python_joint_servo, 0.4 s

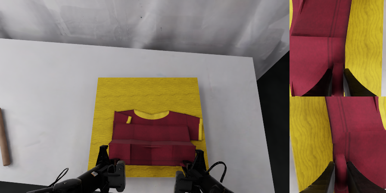R joints 53 50 -32 -17 44 -30, 159 -143 174, 48 32 -81, 86 -2 51, 13. L joints -74 56 -35 28 47 1, 142 102 178, 45 -34 -83, -89 -11 -44, 13. Camera 81 -5 899, 41 4 -91, 9 -100 0
right.servo_j([0.918, 0.866, -0.558, -0.294, 0.773, -0.525])
right.gripper.move(0.013)
left.servo_j([-1.299, 0.970, -0.618, 0.488, 0.819, 0.023])
left.gripper.move(0.013)

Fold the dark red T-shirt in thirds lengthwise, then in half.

right.servo_j([0.827, 0.889, -0.738, -0.617, 0.652, -0.410])
right.gripper.move(0.009)
left.servo_j([-1.168, 0.925, -0.766, 0.797, 0.772, 0.032])
left.gripper.move(0.010)
